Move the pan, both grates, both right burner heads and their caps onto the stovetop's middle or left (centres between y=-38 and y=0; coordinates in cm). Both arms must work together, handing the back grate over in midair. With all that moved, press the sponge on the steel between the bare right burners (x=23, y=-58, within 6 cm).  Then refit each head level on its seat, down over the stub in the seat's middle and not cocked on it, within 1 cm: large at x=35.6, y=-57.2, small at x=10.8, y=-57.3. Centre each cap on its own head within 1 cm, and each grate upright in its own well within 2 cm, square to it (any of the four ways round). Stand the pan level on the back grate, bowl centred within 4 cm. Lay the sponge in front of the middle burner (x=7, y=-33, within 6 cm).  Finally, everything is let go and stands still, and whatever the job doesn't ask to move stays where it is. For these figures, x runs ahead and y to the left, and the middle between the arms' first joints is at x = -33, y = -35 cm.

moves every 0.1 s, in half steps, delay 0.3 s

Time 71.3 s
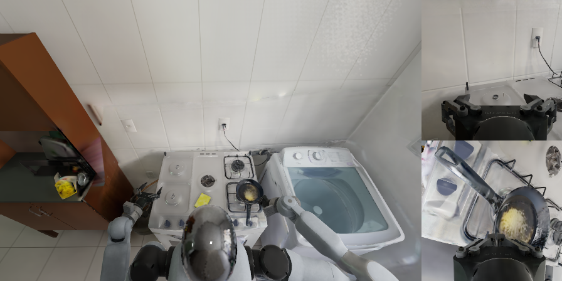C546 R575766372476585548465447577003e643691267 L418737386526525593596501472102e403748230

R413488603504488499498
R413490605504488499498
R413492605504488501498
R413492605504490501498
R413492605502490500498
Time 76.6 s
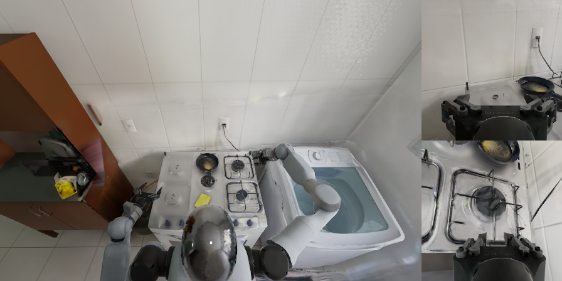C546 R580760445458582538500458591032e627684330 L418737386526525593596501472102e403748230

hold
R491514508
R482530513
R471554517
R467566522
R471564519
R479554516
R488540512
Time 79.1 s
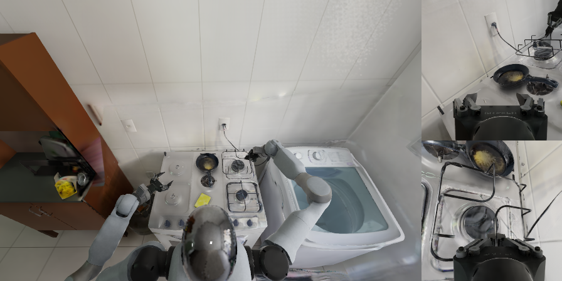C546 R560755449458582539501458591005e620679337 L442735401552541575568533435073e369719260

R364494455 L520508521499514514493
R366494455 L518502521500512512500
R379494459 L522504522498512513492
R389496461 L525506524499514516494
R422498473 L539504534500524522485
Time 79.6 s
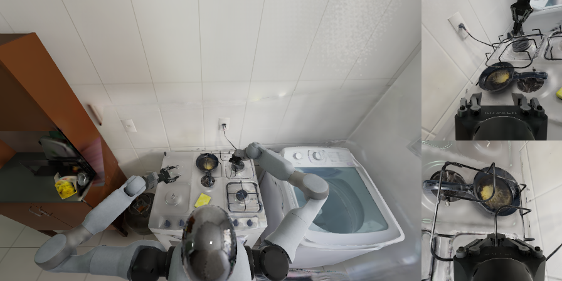C546 R528753439458582539501457590005e616676341 L452735408558551563547543423058e362684285

R445498479e475484517 L550502542499530527488
R476498492e483478507 L558502553499532531483
R493498497 L563506558500534533488
R500496502 L549508548500524522493
R498496502 L529508537500512512500
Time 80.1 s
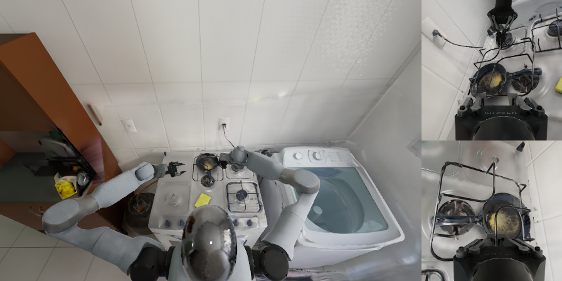C546 R511753432457582538500458591005e610674346 L465737416559565548517548414039e372658306

R498496502 L509510517499504504500
R498496502e494488501 L503500508
Re494488501
hold
hold
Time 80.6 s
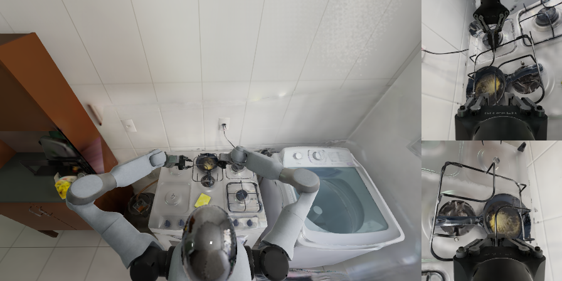C546 R511753432457582538500458591005e609673346 L473738423557571541501549413032e384648322

hold
hold
hold
hold
hold
hold
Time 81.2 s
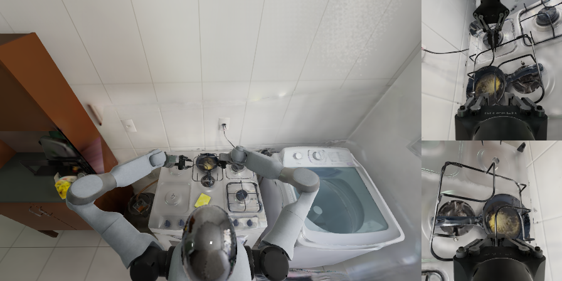C546 R511753433457582539500457590005e609672346 L473738423557571541501549413032e384649323

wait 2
L512512508
L521526516
L533542523
L540550529500498502500
L537546526
L528538521
L518526519
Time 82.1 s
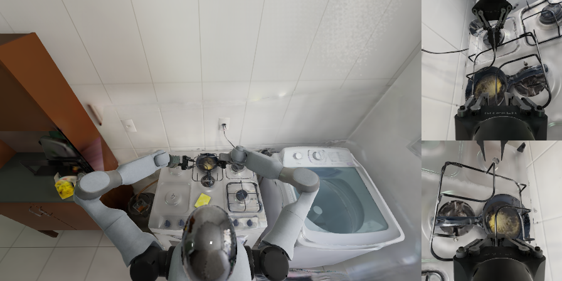C546 R511753433457582539500457590005e609672346 L479746428557571542502550413032e388650329

L517520513
L509510506500500500469
L502504502500500500469
L500500502500500500480
hold
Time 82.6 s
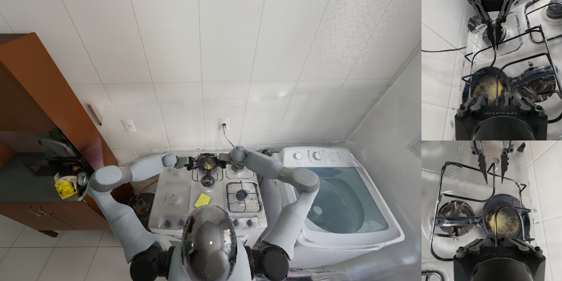C546 R511753433457582539500457590005e609671346 L484753431556571542502549413020e394653336

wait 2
R500500498500500500527
R500500498500500500527
R508486490500500498522
R515472483498500498507e511470482
R536452473e530460462
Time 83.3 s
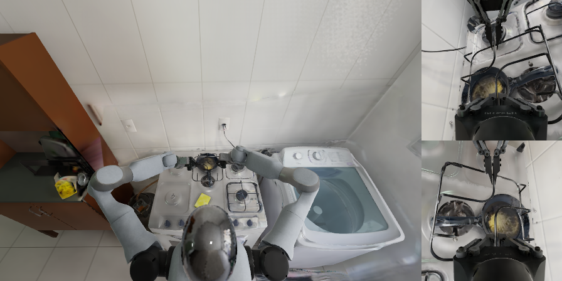C546 R511752433457582539500457590025e610670345 L484753432556571542502549413005e394653337

R554442464500500502500
R582462447495500507500 L483500505
R600488433491498508500 L465500510
R614516433489498508500e577516409 L431498523
R610528433488498510500 L408496531
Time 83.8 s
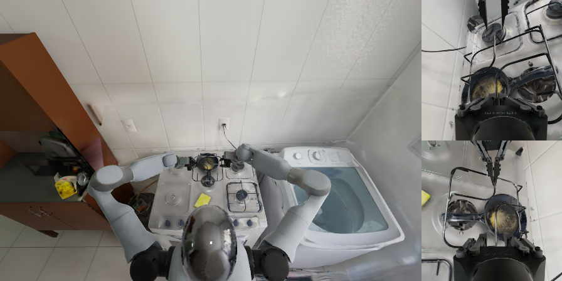C546 R521741424455581537500459591031e618666335 L484753432557572541501549413005e393653336

R614536433488500510500 L385496541
R612536433488498510500 L378496544
R610536433488498510500 L372500545
R613536437488500510500 L370502546
R615536439488500510500 L374512545
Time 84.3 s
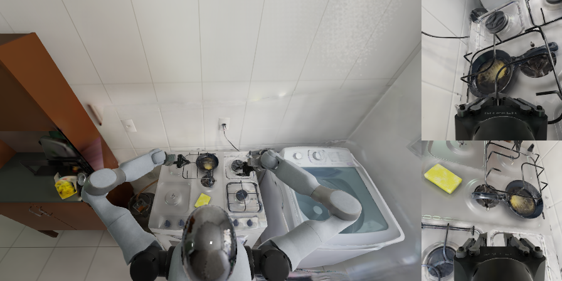C546 R548747407446580526500469595031e635672313 L461753438557572541501549413005e388657333

R615536441488500510500 L378522544e490546510
R602538447490502510500 L397540535502498500496e495550517
R591540451489502508500 L416546531
R558538463491500506500 L453564519
R531534480494502503500 L476574512
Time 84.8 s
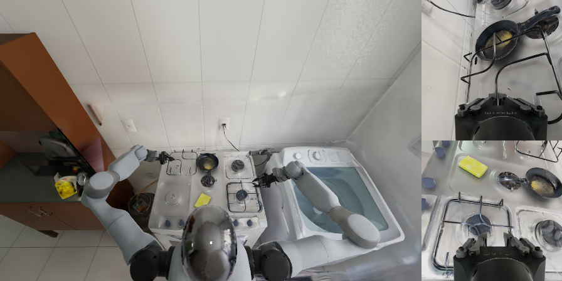C546 R575755391438577517500478598031e642681295 L432758448557571541501549413005e385666334

R512522488 L495558505
R507510495 L496540503
R504504497 L501524504e496526503
R502504498 L502522502e494526499
R502504498 L500508502
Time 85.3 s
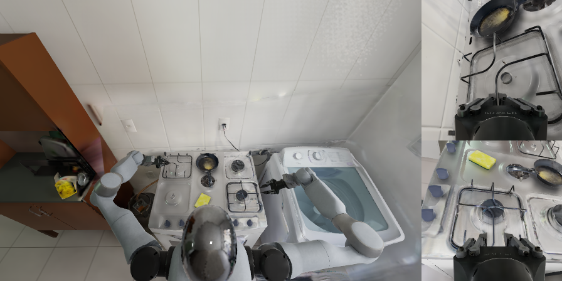C546 R583761386436575514500482598031e644684290 L425773450557571542502549413005e386675338

R502504498
R502504498
R502504498
hold
hold
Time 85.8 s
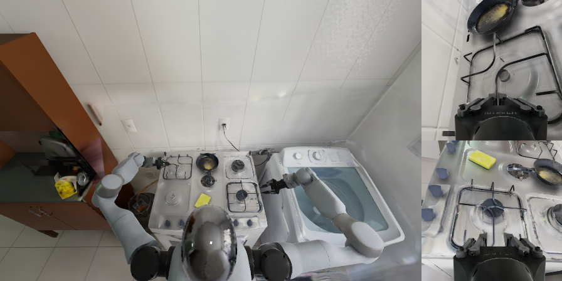C546 R583761386436575514500482598031e644684290 L425776450557571541501549413005e386678339

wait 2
R488514502 L500498500500502500527
R477528506 L500498500500502500527
R458546503 L488488492500500500521
R448556505 L480476479498500500505
R453552500 L469458463498498500500
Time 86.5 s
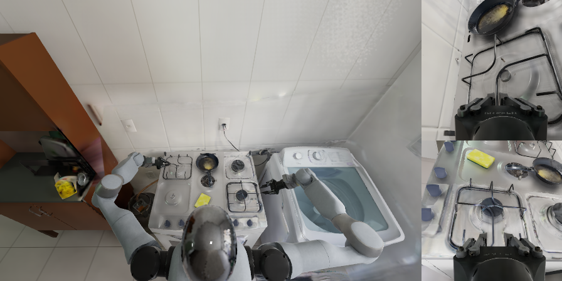C546 R581764387436575515501482598031e643684291 L425775451557571542502550413026e384677337

R462542501 L468448449496496501500
R470530501 L507456426489484496509e441474411
R475522498 L547466410486476492509e439484397
R486510499500496502469 L595482396484474489517
R490502500500496502469 L613492396482470489512
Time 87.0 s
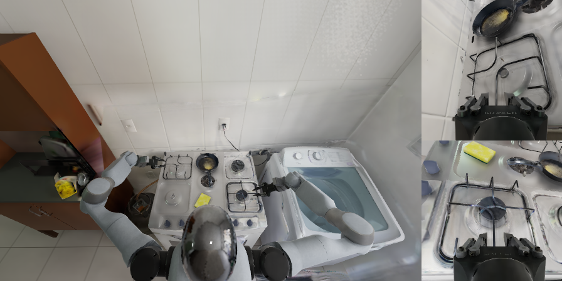C546 R572775388436576514501482598031e642683298 L416764442553572545510547412033e377673326

R496500503500500500480 L625504390479468487517
L623506393480468489512
L621506393480468489517
L619500395482468489512
L608500401484472491515
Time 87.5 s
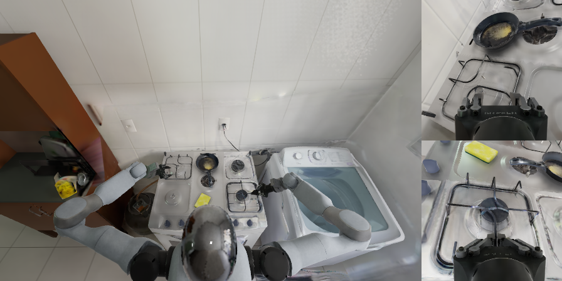C546 R570777388436575514500482598005e642683300 L438762419543575550544531416058e367672308

L599504409484476493510
L591506417484476493513e524464544
L585504422484478493509e534450555
L580506423487476494514
L580506425487474494510
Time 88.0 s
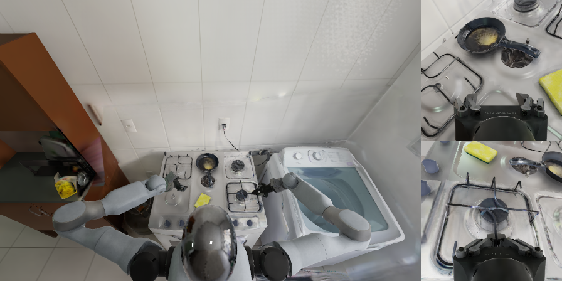C546 R570777388436575514500482598005e641683300 L463762398534579551571514431079e369671310

L585512418485474495515
L584512424485474495511e579464591
L565520442489484494507
L541522466495492497500
L515518483496496499500
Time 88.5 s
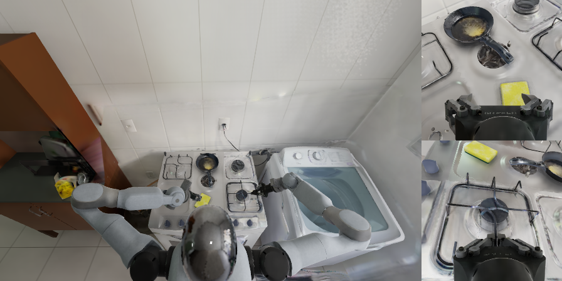C546 R570777388436575514500482598005e641683300 L483764379524584548588502452100e380662326

L508506490
L502504498
L502504498
L502502498
hold
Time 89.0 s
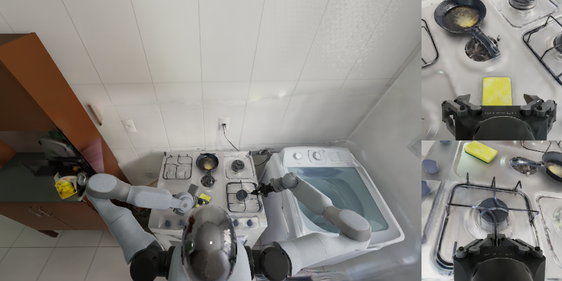C546 R570777388436575514500482598005e641683300 L488766375524585547589500455101e389661336

hold
L502518502
L503536506
L501554508
L502562510
L501558508
L499548506
L499536506
L501530504
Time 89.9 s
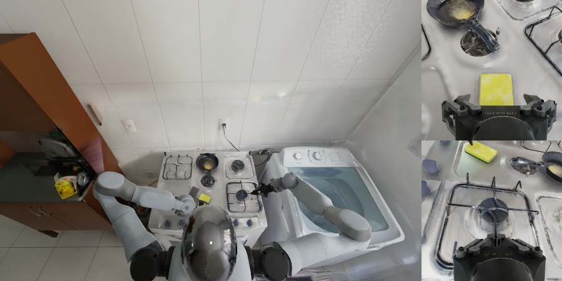C546 R570777388436575514500482598005e641683300 L489778377525585547589499454101e392666341

L501516504500500500460
L498506502500500500460
L498500502500500500469
L498502502500500500489
hold
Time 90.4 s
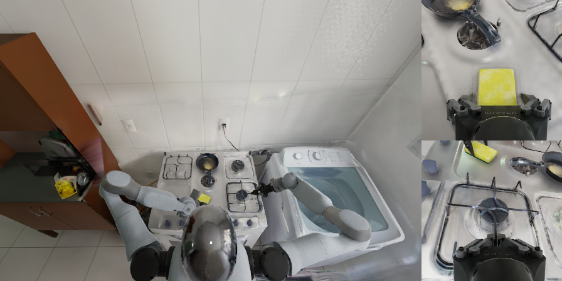C546 R570777388436575514500482598005e641683300 L489784378525585547589499454072e394670344

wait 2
L498500500500500502507
L498480500
L500460500
R500480500 L504420501
R500462500 L504392501
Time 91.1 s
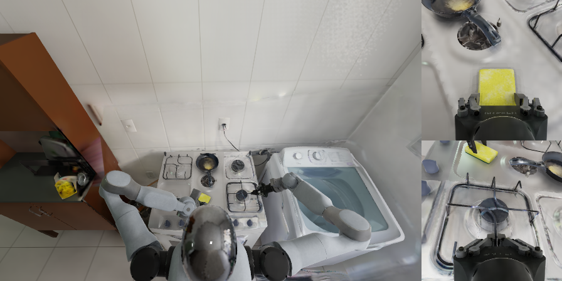C546 R570777388436575514500482598005e642683300 L488784378524585546589500455064e393668342

R492434503 L484382525504508497500
R486418502 L461388544504512497500
R446426504 L437416566502512498500
R411442504 L427438580504516499500
R379466495 L421462581502512500500
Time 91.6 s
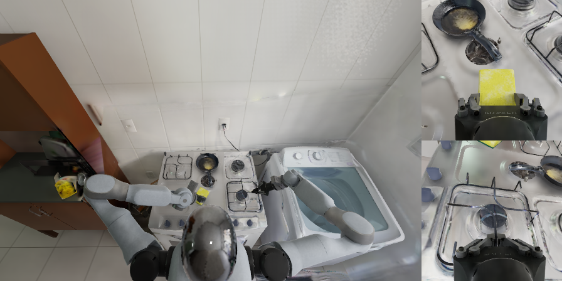C546 R569766388436576513499483599005e642682299 L484760381526586544587499450064e384660330

R367480497 L430474572502510498500e480494459
R362492492 L426480574502512500500e501460469
R362498490 L416482578500514502500
R364500490 L408482586500514502500
R364502490 L406480590502514500500
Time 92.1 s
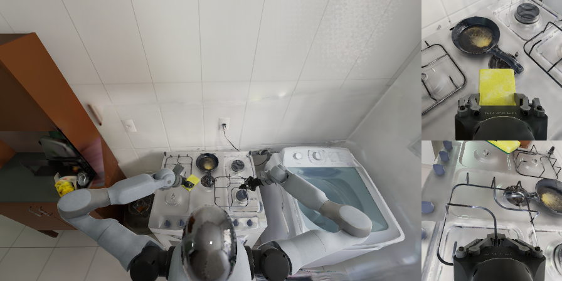C546 R541758389436575515501482598005e638678308 L467751399534585540578499437065e374659315

R364502492 L401478593502516500500e526468518
R364500492 L400480597502516500500e541458535
R364500492e429504592 L397478596502514502500
R365500494e421506589 L404480590502512502500
R365500496 L429488568502508502500
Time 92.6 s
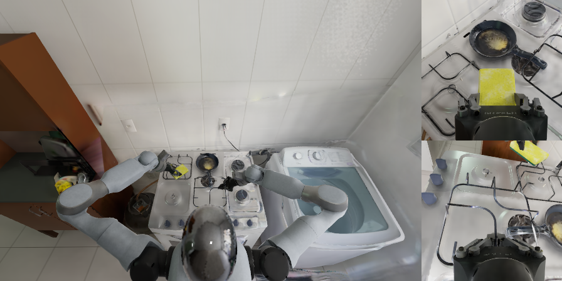C546 R507758389436576514501482598005e625674330 L445747419541585533565498424065e378653317

R366498500 L450488548502506502500
R364502500 L478494522e522490518
R364504500e384490566 L492496512e516486509
R380518501e388490555
R397530504 L501494504
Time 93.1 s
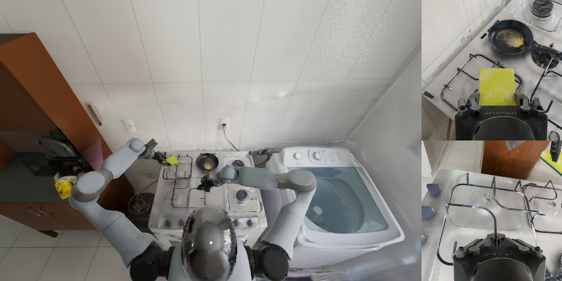C546 R472758387436576514500482598005e603675350 L430745433543585530558499419065e385651325

R436554505 L503494504
R464568500 L503494504
R489562504e472520511 L502496502
R496548503e479508506
R501534506 Le511488502
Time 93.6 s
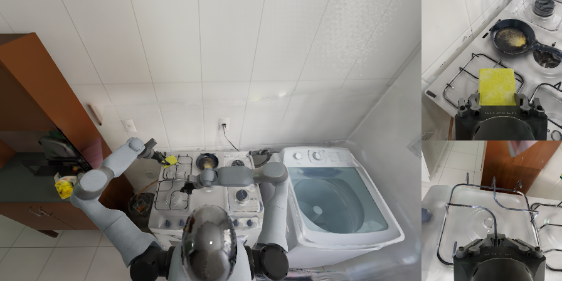C546 R450768387436575514499482598005e582677361 L430745433543585530558499419065e386649326

R499526506 Le511488504
R498514502
R498504502
R499500504
R499500504
